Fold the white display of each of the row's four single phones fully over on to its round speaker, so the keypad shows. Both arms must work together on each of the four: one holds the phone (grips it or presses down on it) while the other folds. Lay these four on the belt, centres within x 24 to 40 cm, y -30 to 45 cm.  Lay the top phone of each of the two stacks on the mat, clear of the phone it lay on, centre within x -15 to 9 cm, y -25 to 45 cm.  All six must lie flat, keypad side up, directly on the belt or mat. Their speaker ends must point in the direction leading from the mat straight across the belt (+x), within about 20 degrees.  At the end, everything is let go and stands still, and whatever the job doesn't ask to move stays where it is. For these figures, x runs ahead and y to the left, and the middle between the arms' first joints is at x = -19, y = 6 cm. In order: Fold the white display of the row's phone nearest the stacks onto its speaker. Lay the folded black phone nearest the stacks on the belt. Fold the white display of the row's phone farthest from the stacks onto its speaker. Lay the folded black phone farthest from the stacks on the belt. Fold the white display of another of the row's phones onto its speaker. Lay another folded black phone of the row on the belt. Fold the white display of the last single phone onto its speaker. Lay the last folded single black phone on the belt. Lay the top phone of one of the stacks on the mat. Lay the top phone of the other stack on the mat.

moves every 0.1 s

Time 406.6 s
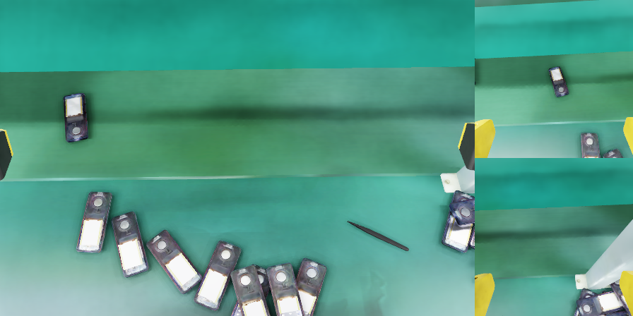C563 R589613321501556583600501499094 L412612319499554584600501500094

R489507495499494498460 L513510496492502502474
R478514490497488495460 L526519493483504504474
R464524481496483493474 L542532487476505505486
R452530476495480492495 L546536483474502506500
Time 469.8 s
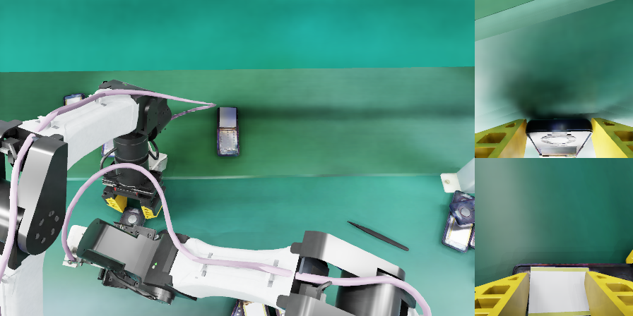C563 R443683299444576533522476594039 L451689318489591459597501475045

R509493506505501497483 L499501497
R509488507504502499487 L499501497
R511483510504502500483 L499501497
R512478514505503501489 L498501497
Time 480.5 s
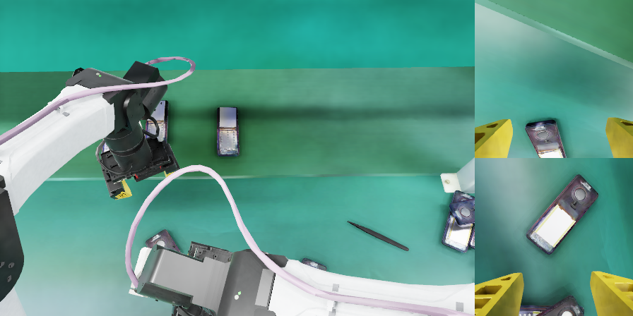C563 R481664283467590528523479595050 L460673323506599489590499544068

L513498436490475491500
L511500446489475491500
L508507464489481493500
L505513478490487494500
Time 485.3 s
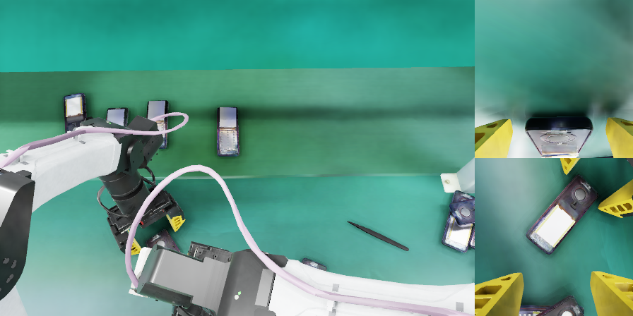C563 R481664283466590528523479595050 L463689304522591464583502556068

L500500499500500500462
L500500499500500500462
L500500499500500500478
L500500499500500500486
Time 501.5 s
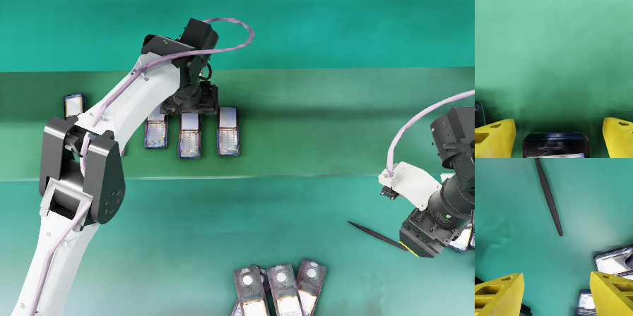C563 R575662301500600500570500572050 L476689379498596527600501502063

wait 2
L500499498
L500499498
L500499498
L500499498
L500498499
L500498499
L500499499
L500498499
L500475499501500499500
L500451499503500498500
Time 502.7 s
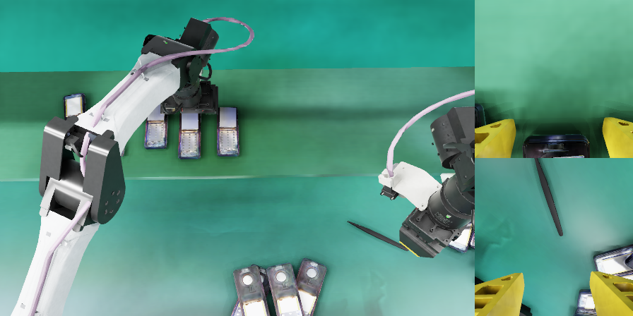C563 R575662301500600500570500572050 L475689378498596527600502502063

L502439489503499498500
L505432482504498497500
L510441459503496497500
L516455440501494497500
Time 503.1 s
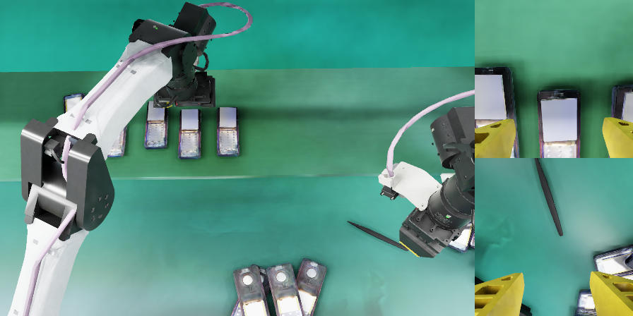C563 R575662301500600500570500572050 L475675370498597526600502504063

L523472427500493498500
L529479430502491496500
L527483434504489496500
L524484436504488495500
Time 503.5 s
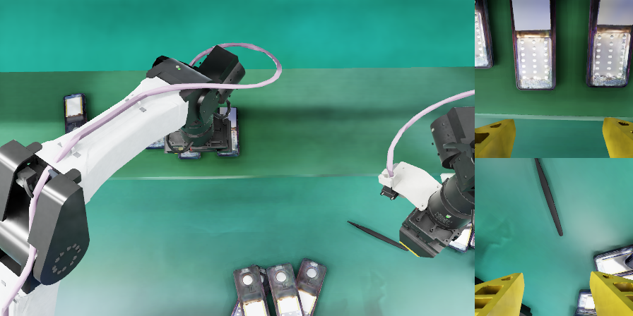C563 R575662301500600500570500572050 L483672343495598521600503506063

L523482437504487495500
L523482436504487495500
L523483434503486495500
L521486432502486496500
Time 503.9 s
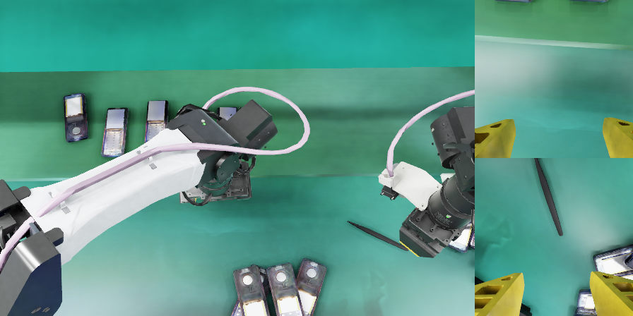C563 R575662301500600500570500572050 L491670320496598521599502512063

L520487431501486497500
L518488430501485497500
L515491429500485498500
L513493429499485498500
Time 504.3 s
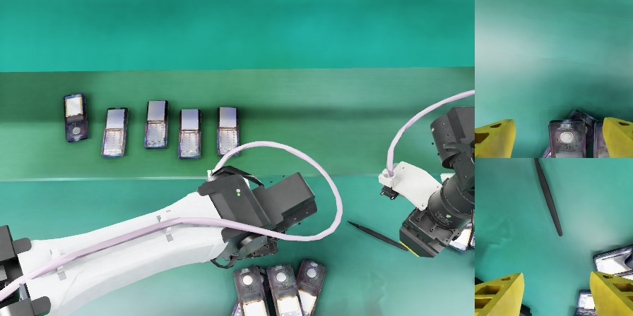C563 R575662301500600500570500572050 L500669296497598520598500518063

L509496440498485499500
L507499449498484499500
L501508472499486500500
L496517489499489501500
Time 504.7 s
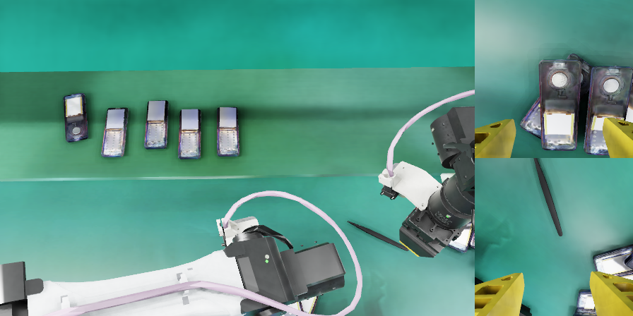C563 R575662301500600500570500572050 L504670280496598519597499526063

L494521501499492502500
L497521505499495502500
L500515505499496501500
L500509504499496501500
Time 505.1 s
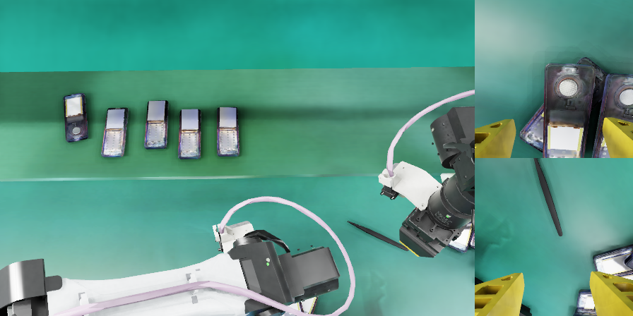C563 R575662301500600500570500572050 L503675281494598518596500529063

L499504502499497501500
L499502502499497501500
L498502502499497501500
L498502502499497501500
L498502501
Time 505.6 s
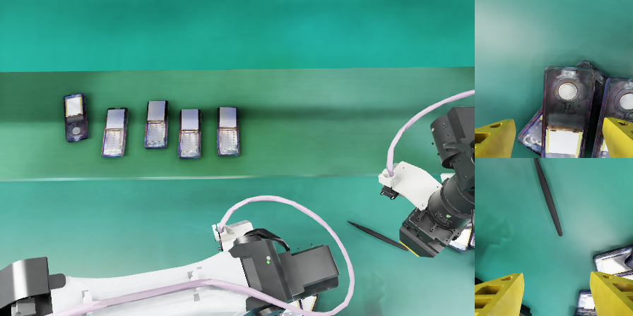C563 R575662301500600500570500572050 L503676281494598518595501531063

hold
hold
hold
hold
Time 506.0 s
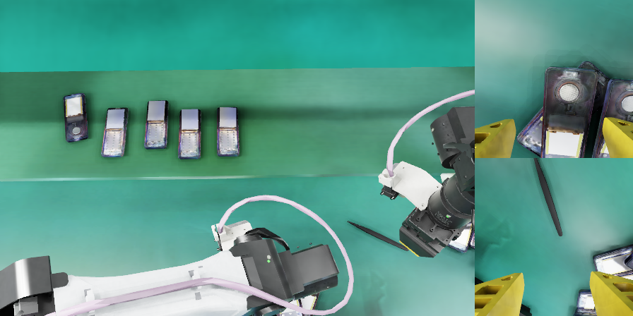C563 R575662301500600500570500572050 L503677281493598517595501532063

L503504494500503501493
L507508489500506501493
L510511485500508500500
L512511484500510499500
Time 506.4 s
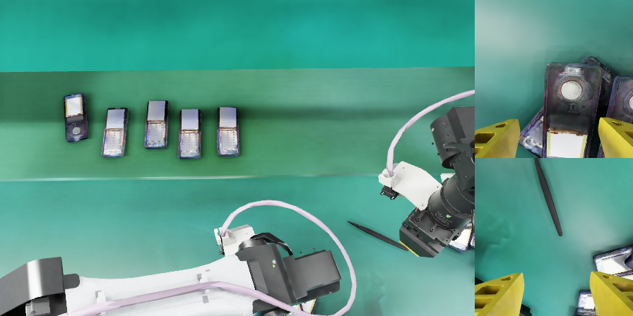C563 R575662301500600500570500572050 L504679279492598517595503530057

L510507488501509498500
L506505492500507499500
L502504496500505500500
L501504496500504500500
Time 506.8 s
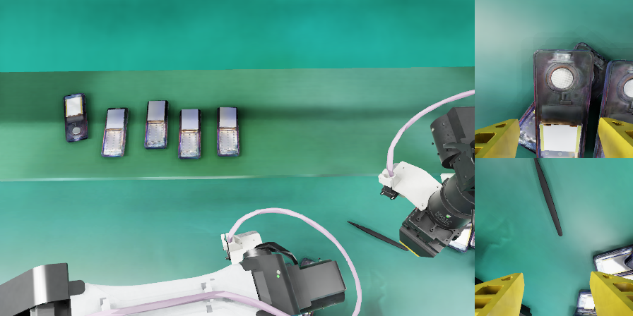C563 R575662301500600500570500572050 L506679278494598517596501526057

L501504496500504500500
L501504496500504500500
L501503497500503500500
L501502498
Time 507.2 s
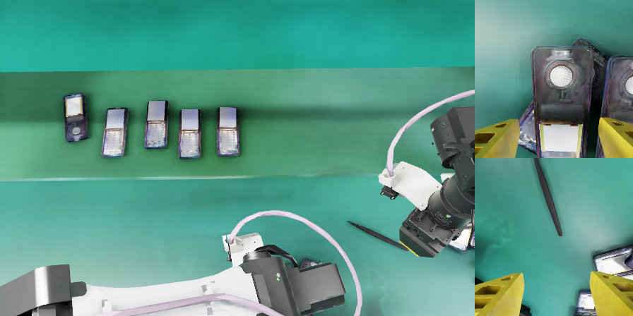C563 R575662301500600500570500572050 L506680277494598517597501524057

L500501499
hold
hold
hold
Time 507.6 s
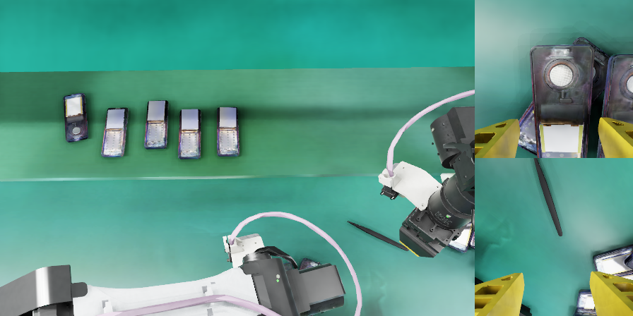C563 R575662301500600500570500572050 L506680277494598517597501523057

L500506500
L500514500
L500517500
L501516500
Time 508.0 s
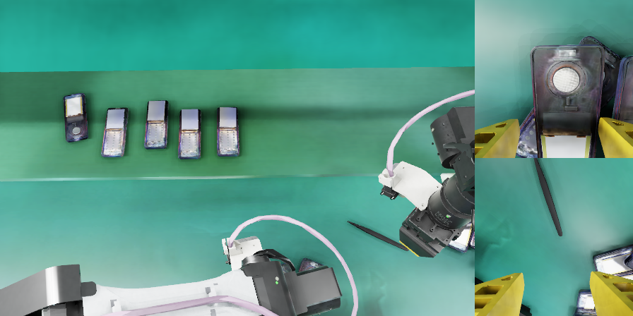C563 R575662301500600500570500572050 L505684277493598517597502523057

L503509501
L504503501
L503500501
hold
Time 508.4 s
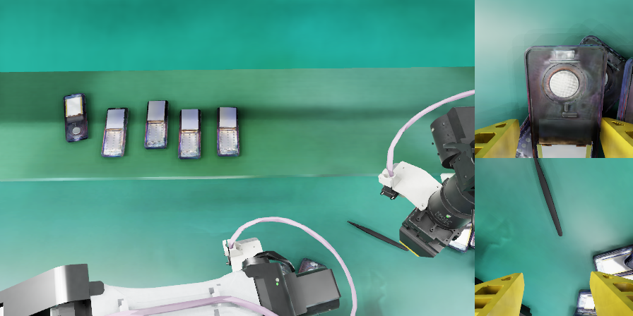C563 R575662301500600500570500572050 L505686277494598517597502523057

hold
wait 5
L501500500501500500473
L501500500501500500473
L500500500500500500485
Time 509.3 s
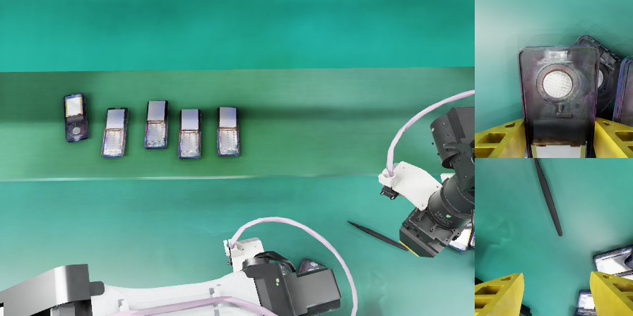C563 R575662301500600500570500572050 L506686277495598518597501523046

L499500500500500501485
L499500500500500501485
L499484500
L499468500
L487465505500503500490
L474467511500506500490
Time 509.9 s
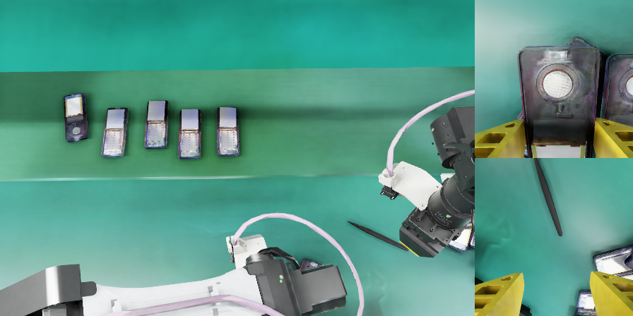C563 R575662301500600500570500572050 L506681277495598518598501521046

L458477515500508500490
L452485519500508501490
L454492519500508500490
L462500518500509499490
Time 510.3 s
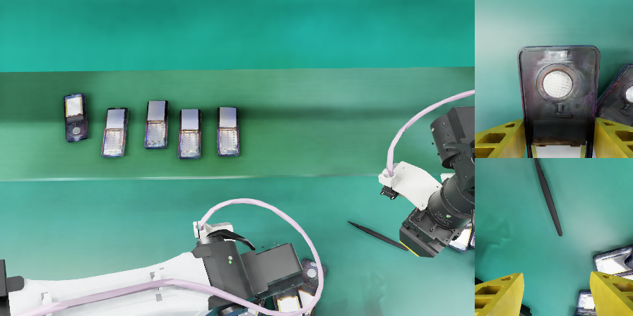C563 R575662301500600500570500572050 L491678282493598517599504516046

L470503517501509497490
L476505515501509496490
L486502512501507495490
L494503509501507495490
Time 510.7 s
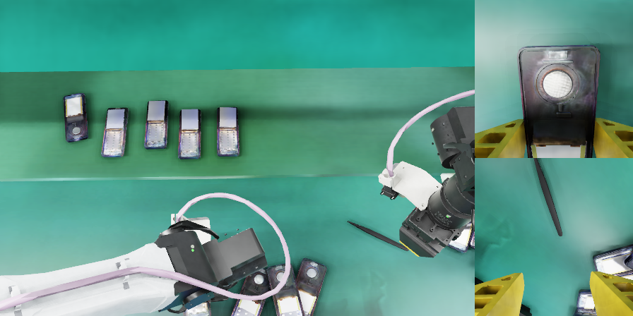C563 R575662301500600500570500572050 L482682285493598517599506510046

L500505507502507495490
L501507505502506495490
L500507505501505496490
L502503506501504496490
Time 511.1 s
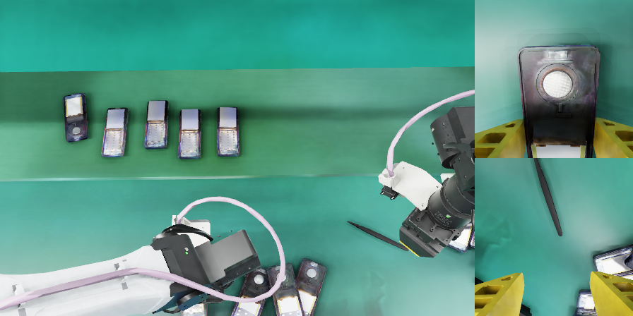C563 R575662301500600500570500572050 L481686285495598517600504504046

L502503506501502496490
L501504504501501497490
L500507503
L500508503
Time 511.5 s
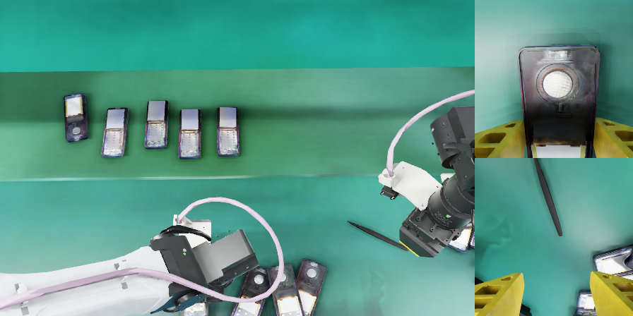C563 R575662301500600500570500572050 L482687286497598518600503502046

L500506503500500498521
L499503503500500498521
L499500503500500498517
L499499503
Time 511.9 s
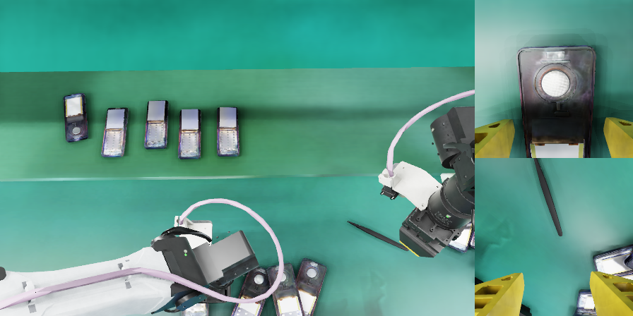C563 R575662301500600500570500572050 L482689286498598518600502502065

L498499502
L498499502
L498499501
L499498501
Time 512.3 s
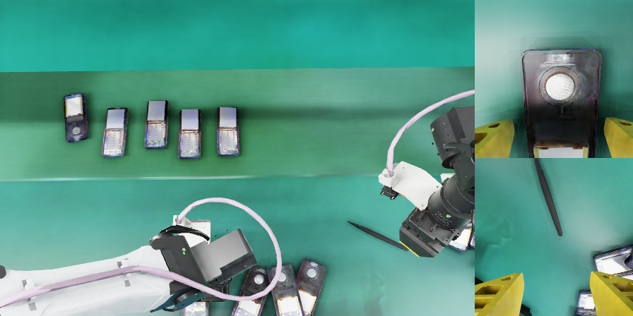C563 R575662301500600500570500572050 L481689286498598518600502502066

L501497501
L501497501
L501497500
L501498500
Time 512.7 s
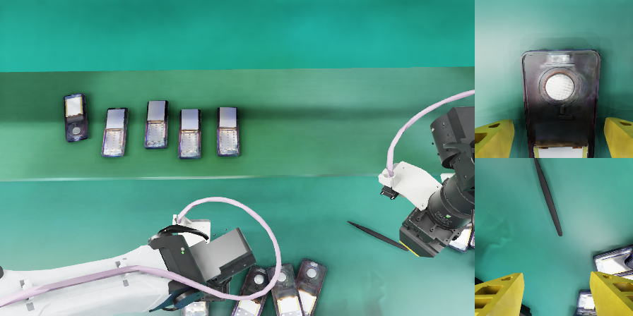C563 R575662301500600500570500572050 L481689287499598518600501502066

hold
hold
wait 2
L500486500
L500472500
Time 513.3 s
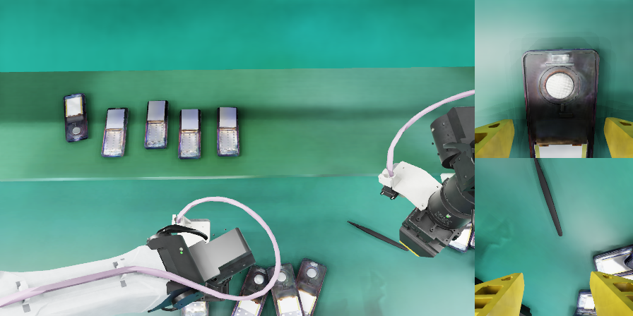C563 R575662301500600500570500572050 L481687286499598518600501502066

L505460496500499500500
L511454492501498500500
L527459487500495500500
L538466483499493502500
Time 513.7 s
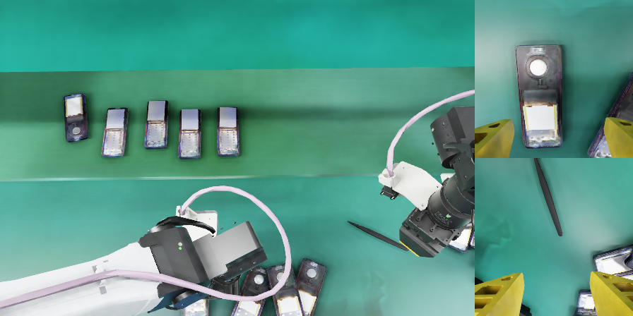C563 R575662301500600500570500572050 L488673285503598519600497503066

L550473485499491503500
L555481486499489504500
L553490486499489505500
L552494486499488505500
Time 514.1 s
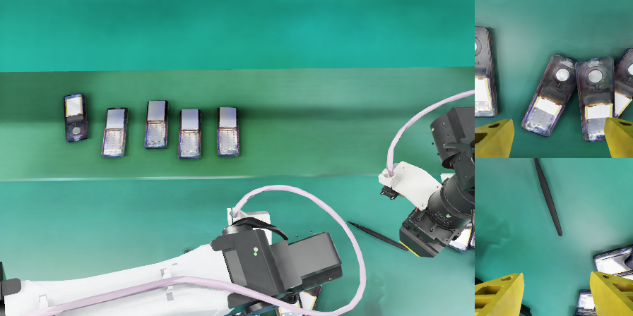C563 R575662301500600500570500572050 L509666281504598518599494508066

L543502488500488505500
L535508489500488505500
L516520493501491506500
L504529497501494507500
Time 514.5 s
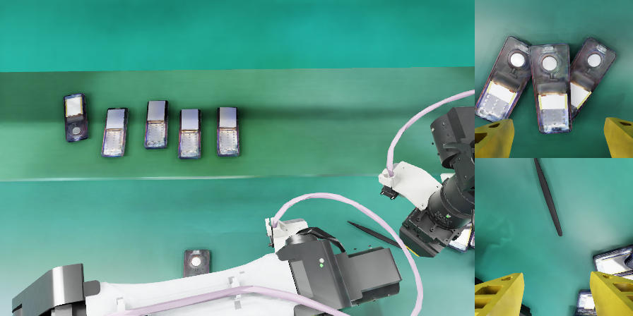C563 R575662301500600500570500572050 L522667279502598517599495516066

L497532499501496507500
L498533500501497507500
L499526500501498505500
L500518501502498504500
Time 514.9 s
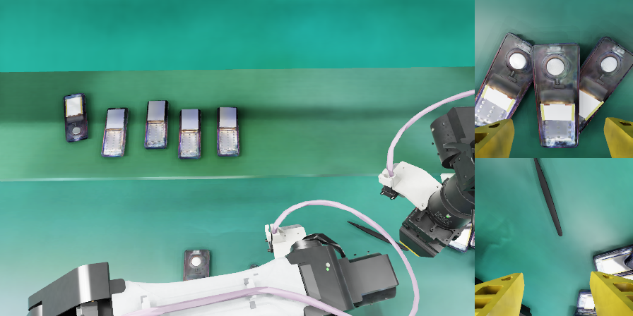C563 R575662301500600500570500572050 L521673278498599516598499518066

L499512500502499503500
L500510501502499503500
L499510500502499503500
L498510500501499504500
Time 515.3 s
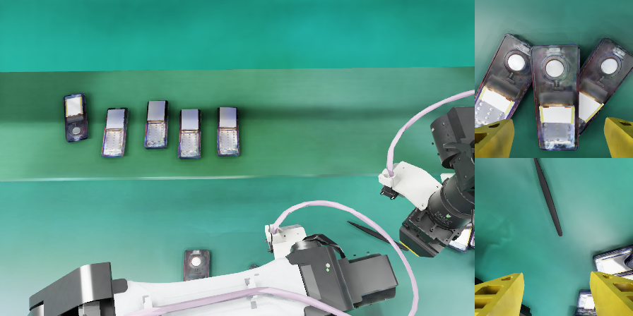C563 R575662301500600500570500572050 L521674279498598517598499519066

L499509500501499503500
L499506499
hold
hold
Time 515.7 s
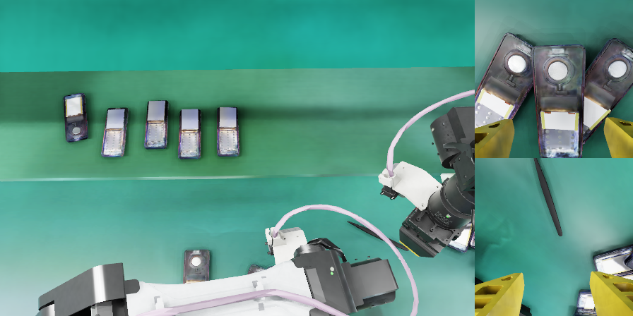C563 R575662301500600500570500572050 L521677278495598518598501519066

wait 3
L501508499
L502517497
L502523497
L502527497
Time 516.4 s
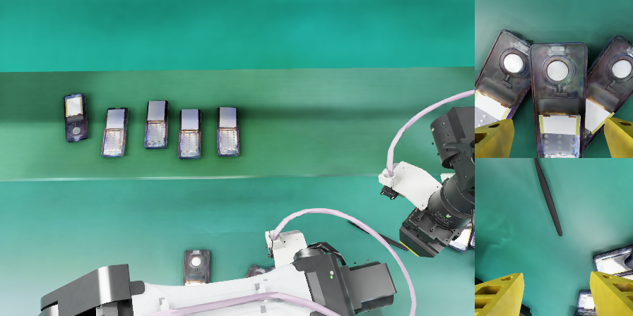C563 R575662301500600500570500572050 L521680278495598518598502519066

L502524498
L503520499
L502513500500499499500
L502508500
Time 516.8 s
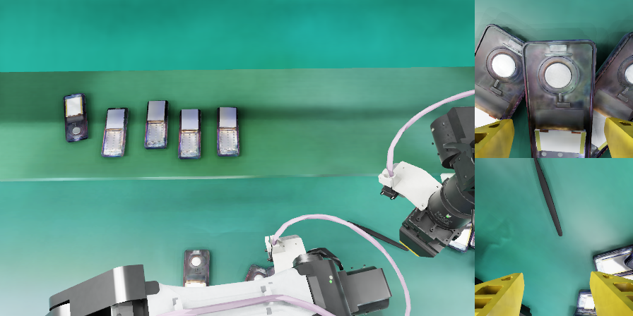C563 R575662301500600500570500572050 L521684278495598518598502520066

L501506500
L500505500
L500505499
L499505499
L499505500
